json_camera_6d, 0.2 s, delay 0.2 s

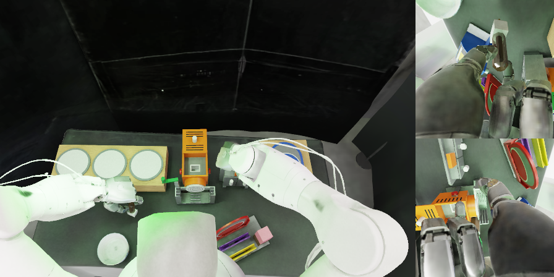R 91 106 996, 33 33 88, 67 58 -47, 38, tips -50 -71 199, -47 -118 199, -26 -78 97, -6 -80 91, 13 -87 80. L -270 237 1054, 1 50 86, 82 -50 28, 18, tips -43 82 193, -43 110 193, -25 78 97, -4 81 92, 15 85 82. Camera 1220, 2 -48 -88
{"right": {"position": [0.091, 0.106, 0.996], "rotation": [0.666, -0.745, 0.028, 0.668, 0.580, -0.466], "gripper": 0.038, "thumb": [-0.050, -0.071, 0.199], "index": [-0.047, -0.118, 0.199], "middle": [-0.026, -0.078, 0.097], "ring": [-0.006, -0.080, 0.091], "little": [0.013, -0.087, 0.080]}, "left": {"position": [-0.270, 0.237, 1.054], "rotation": [-0.573, -0.705, 0.417, 0.819, -0.499, 0.282], "gripper": 0.018, "thumb": [-0.043, 0.082, 0.193], "index": [-0.043, 0.110, 0.193], "middle": [-0.025, 0.078, 0.097], "ring": [-0.004, 0.081, 0.092], "little": [0.015, 0.085, 0.082]}}

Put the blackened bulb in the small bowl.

{"right": {"position": [0.091, 0.106, 0.996], "rotation": [0.666, -0.746, 0.028, 0.669, 0.580, -0.466], "gripper": 0.040, "thumb": [-0.050, -0.072, 0.199], "index": [-0.047, -0.118, 0.199], "middle": [-0.026, -0.078, 0.097], "ring": [-0.006, -0.080, 0.091], "little": [0.013, -0.087, 0.080]}, "left": {"position": [-0.332, 0.341, 1.018], "rotation": [-0.512, -0.664, 0.545, 0.855, -0.330, 0.400], "gripper": 0.000, "thumb": [-0.043, 0.082, 0.193], "index": [-0.043, 0.110, 0.193], "middle": [-0.025, 0.078, 0.097], "ring": [-0.004, 0.081, 0.092], "little": [0.015, 0.085, 0.082]}}
